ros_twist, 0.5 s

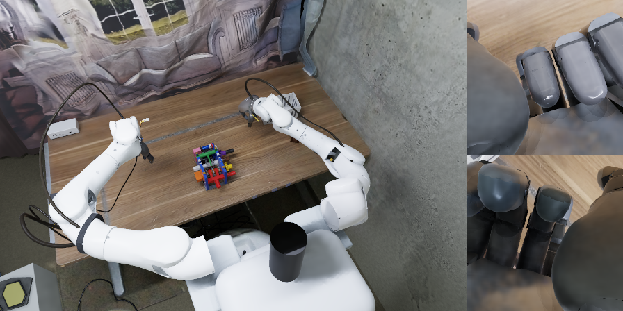R 632 -207 152, -3 -23 -97, -100 9 1, 31, tips -50 -145 232, -47 -184 231, -8 -128 156, 13 -124 144, 20 -139 139. L 561 270 182, -45 -4 -89, 80 43 -43, 47, tips -58 145 227, -57 201 227, -16 144 139, 0 148 130, 17 150 127. Camera -195 170 1238, 52 -19 -83, -34 -94 0

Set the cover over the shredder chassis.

right_twist: {linear: {x: 0.025, y: -0.129, z: -0.028}, angular: {x: -0.45, y: -0.03, z: -0.01}}
right_gripper: {position: 0.033}
right_thumb: {thumb_x: 0.000, thumb_y: 0.000, thumb_z: 0.000}
right_index: {index_x: 0.000, index_y: 0.000, index_z: 0.000}
right_middle: {middle_x: 0.000, middle_y: 0.000, middle_z: 0.000}
right_ring: {ring_x: 0.000, ring_y: 0.000, ring_z: 0.000}
right_little: {little_x: 0.000, little_y: 0.000, little_z: 0.000}
left_twist: {linear: {x: -0.020, y: 0.112, z: -0.002}, angular: {x: 0.33, y: -0.23, z: -0.23}}
left_gripper: {position: 0.045}
left_thumb: {thumb_x: 0.000, thumb_y: 0.000, thumb_z: 0.000}
left_index: {index_x: 0.000, index_y: 0.000, index_z: 0.000}
left_middle: {middle_x: 0.000, middle_y: 0.000, middle_z: 0.000}
left_ring: {ring_x: 0.000, ring_y: 0.000, ring_z: 0.000}
left_little: {little_x: 0.000, little_y: 0.000, little_z: 0.000}
